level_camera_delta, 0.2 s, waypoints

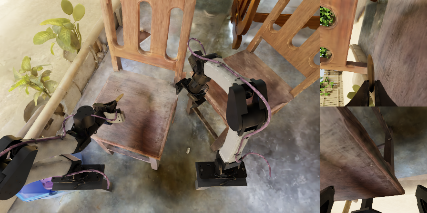R 114 749 438, -33 94 -12, 67 14 -73, 89. L -213 744 417, 42 33 85, 14 90 -41, 5. Camera 1367, 0 88 47, 100 0 0

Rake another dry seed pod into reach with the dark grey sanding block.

R539495506503493494501 L463508498487482481495
